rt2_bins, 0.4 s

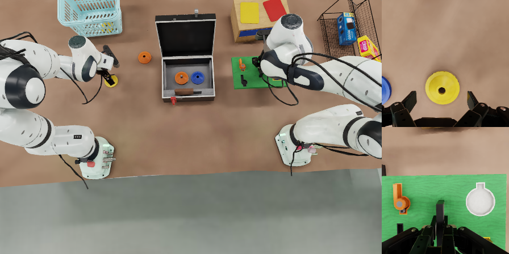R 322 -348 192, 0 0 -100, -3 -100 0, 13. L 388 446 50, 0 0 -100, -86 -51 0, 89. Camera -156 16 1217, 20 0 -98, -6 -100 -1

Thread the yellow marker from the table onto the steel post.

0 128 128 128 128 128 128 254 128 128 128 128 128 128 0
